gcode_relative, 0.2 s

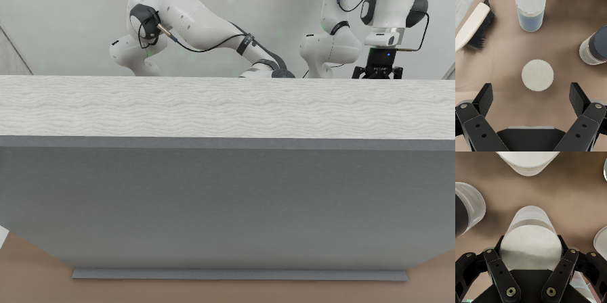R 472 111 94, 0 -2 -100, 22 -98 2, 78. L 372 448 274, 47 0 -88, 1 -100 0, 88. Camera 1055 -30 879, -60 0 -80, -1 100 1

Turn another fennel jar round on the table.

T1 G91 G1 X-0.2 Y-0.3 Z-0.4 A-0.2 B-0.1 C-0.2 S38.0
